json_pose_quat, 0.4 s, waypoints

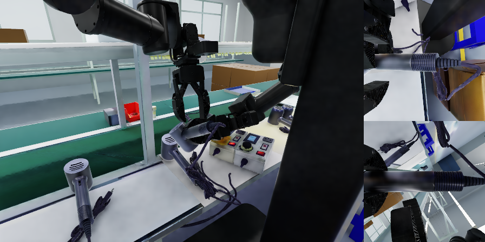R 107 222 183, 4 100 6, 53 -7 85, 33. L 89 221 245, -29 5 -95, 10 99 2, 63. Camera -324 531 459, 77 -50 -40, -55 -84 0
{"right": {"position": [0.107, 0.222, 0.183], "rotation": [0.187, -0.203, -0.654, -0.704], "gripper": 0.033}, "left": {"position": [0.089, 0.221, 0.245], "rotation": [0.150, -0.048, -0.987, -0.019], "gripper": 0.063}}

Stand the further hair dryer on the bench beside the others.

{"right": {"gripper": 0.000}, "left": {"position": [0.078, 0.221, 0.221], "rotation": [0.155, -0.052, -0.986, -0.019], "gripper": 0.057}}
